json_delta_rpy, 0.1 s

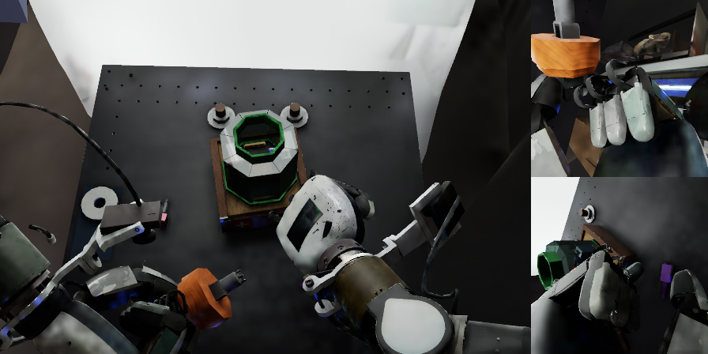R 397 -118 71, 0 0 -100, -82 -57 0, 37, tips 40 102 67, 42 39 73, 23 74 2, 36 73 -13, 47 71 -29. L 300 72 138, 31 -40 -86, -88 -47 -9, 24, tips 34 -95 76, 32 -43 79, 25 -73 17, 41 -70 5, 56 -67 -8. Camera 165 -14 701, 46 -1 -89, -2 -100 0

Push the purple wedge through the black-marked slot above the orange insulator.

{"right": {"position": {"x": 0.5, "y": 0.8, "z": -3.9}, "rotation": {"roll": 0.1, "pitch": -0.1, "yaw": 0.0}, "grip": 0.36}, "left": {"grip": 0.00}}
